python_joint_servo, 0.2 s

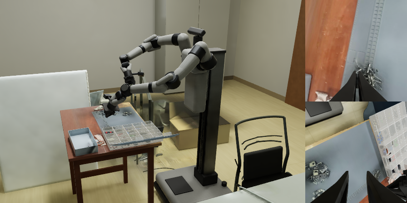R joints -66 62 -71 -85 -14 -62 -41, 382 -177 200, -10 56 -82, 36 79 49, 24. L joints -48 7 -51 -60 2 28 -43, 596 -46 85, 27 -48 -84, -96 -20 -19, 3. Camera 911 1702 823, -32 -88 -34, -94 34 0
right.servo_j([-1.156, 1.084, -1.244, -1.489, -0.242, -1.084, -0.720])
right.gripper.move(0.024)
left.servo_j([-0.845, 0.117, -0.888, -1.047, 0.036, 0.491, -0.745])
left.gripper.move(0.003)

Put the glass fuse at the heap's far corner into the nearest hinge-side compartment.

left.servo_j([-0.892, 0.275, -0.984, -1.185, 0.041, 0.402, -0.822])
left.gripper.move(0.000)
